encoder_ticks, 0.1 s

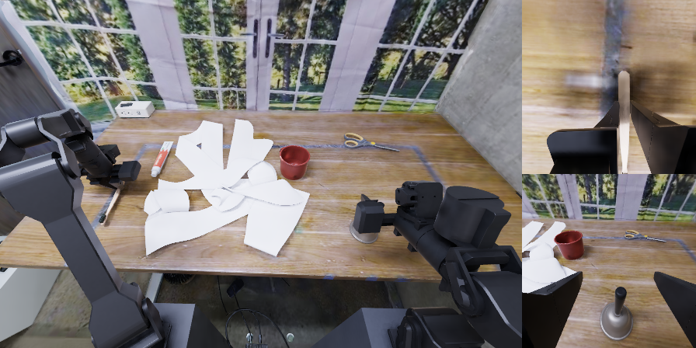R joints 3 24 17 -16 -1 0, 251 -233 150, 92 7 -39, 7 -100 -1, 86. L joints 33 129 104 -61 3 29, 380 489 22, 8 -1 -100, 8 -100 2, 10. Camera -52 28 541, 69 2 -72, 2 -100 -1
2086,2322,2242,1871,2038,2048,86,2429,3520,3234,1350,2085,2374,10

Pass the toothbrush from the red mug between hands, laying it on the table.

2086,2322,2241,1871,2038,2048,86,2429,3520,3234,1350,2085,2374,25
